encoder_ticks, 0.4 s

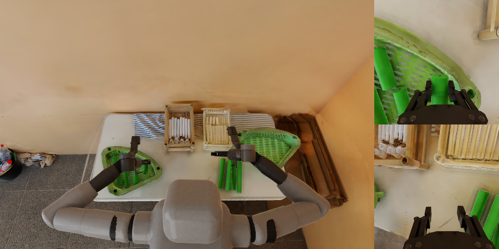R joints 48 64 -53 -123 140 39 -58, 391 -142 163, 36 39 -85, 15 -92 -36, 43. L joints -24 74 42 -124 -130 32 58, 367 247 79, 35 -14 -92, 6 -98 17, 26. Camera -87 22 1259, 52 0 -86, 1 -100 1
2597,2773,1441,648,3645,2493,1385,43,1773,2886,2530,639,574,2413,2707,26

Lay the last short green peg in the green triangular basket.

2602,2779,1443,650,3645,2500,1377,44,1779,2901,2530,642,588,2419,2701,7
